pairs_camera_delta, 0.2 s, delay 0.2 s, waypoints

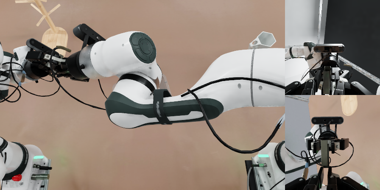R -260 -68 707, -75 10 66, 64 38 67, 13. L -271 -110 736, 75 -9 -66, -64 -38 -67, 32. Camera 1037, -1 -36 -93

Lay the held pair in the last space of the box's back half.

R: position x=+0 y=+1 z=+0 rotation rx=+0.0 ry=+0.2 rz=-0.3 grip=-13 | L: position x=+3 y=+11 z=-6 rotation rx=-0.5 ry=-1.2 rz=+0.0 grip=-1
